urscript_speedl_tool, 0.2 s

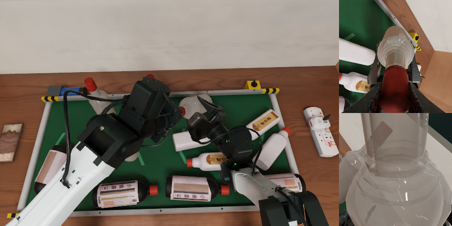R 61 612 352, -60 -2 80, 58 -70 42, 66. L 3 523 282, 45 69 56, 57 -71 42, 28. Camera 843, -2 88 48, 100 2 0

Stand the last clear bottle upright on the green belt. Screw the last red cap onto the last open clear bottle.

speedl(in_tool([-0.001, -0.002, 0.001, 0.00, 0.00, 0.00]), a=5) # right
rq_move(187) # right
speedl(in_tool([0.002, -0.001, -0.001, -0.02, 0.02, 1.59]), a=5) # left
rq_move(255) # left
